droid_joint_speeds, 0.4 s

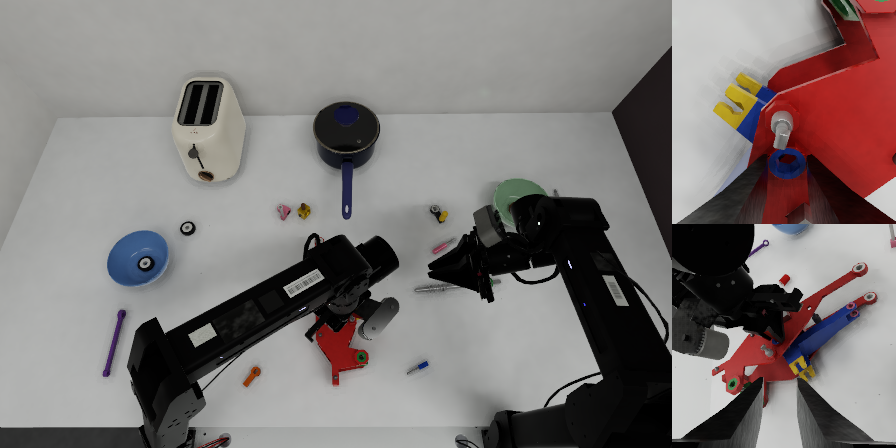R joints -4 92 80 -88 -63 -70, 271 -164 188, -5 90 -44, 84 -20 -51, 19. L joints -54 114 99 -75 -1 79, 230 -5 83, 0 0 -100, -73 68 0, 20. Camera 56 -1 805, 44 1 -90, 0 -100 -1

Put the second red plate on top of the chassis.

[0.00, 0.00, 0.00, 0.00, 0.00, 0.00, 0.79, 0.00, 0.00, -0.04, 0.04, 0.00, 0.01, 1.00]
